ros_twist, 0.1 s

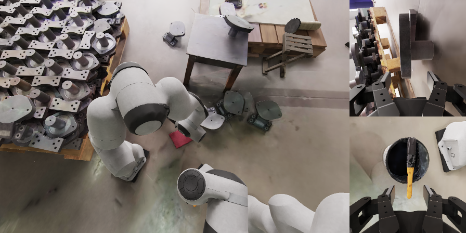R -15 -42 273, -10 -28 -95, -32 -90 30, 47. L 343 318 99, 33 89 -31, -26 -23 -94, 59. Camera 34 100 960, 31 14 -94, 40 -92 0

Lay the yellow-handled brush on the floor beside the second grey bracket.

right_twist: {linear: {x: 0.056, y: -0.082, z: -0.103}, angular: {x: 0.28, y: -0.10, z: -0.08}}
right_gripper: {position: 0.047}
left_twist: {linear: {x: 0.011, y: 0.025, z: 0.136}, angular: {x: -0.18, y: 0.10, z: 0.03}}
left_gripper: {position: 0.059}
